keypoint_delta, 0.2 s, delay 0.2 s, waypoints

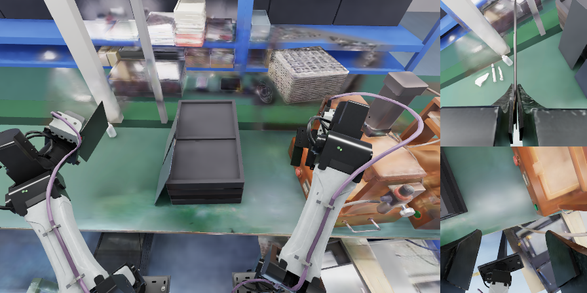R 271 491 367, 24 73 64, 95 -5 -30, 87. L -393 459 431, 9 17 98, 87 47 -16, 3. Camera 865, 1 75 66, 100 -1 0

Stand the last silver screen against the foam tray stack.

R500499501501501500501501499 L536468517495490503500499500
